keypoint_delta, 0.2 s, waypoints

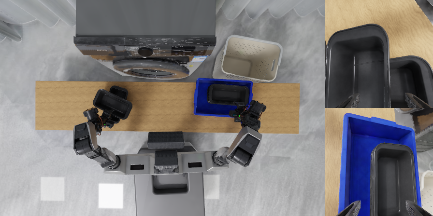R 403 1086 -12, -12 93 35, 7 -34 94, 51. L -362 1175 -56, 23 92 31, -40 38 -83, 51. Camera 1600, -2 100 -1, 100 2 0

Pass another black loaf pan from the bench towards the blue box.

R500500500500502496500499504 L503520497516487525484519461
